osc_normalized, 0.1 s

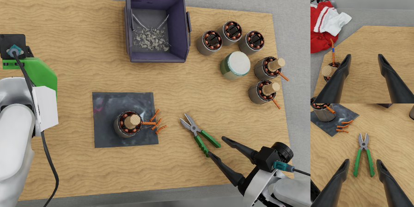R 200 -156 59, 69 55 -47, 62 -78 0, 40. L 364 208 121, 84 3 -54, 3 -100 -1, 40. Camera 161 202 712, 18 -33 -93, -10 -94 32

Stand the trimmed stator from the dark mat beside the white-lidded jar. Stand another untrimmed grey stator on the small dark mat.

[0.000, 0.000, 0.000, 0.000, 0.000, 0.000, -0.99, -0.045, 0.093, -0.030, -0.008, 0.037, 0.110, -1.00]
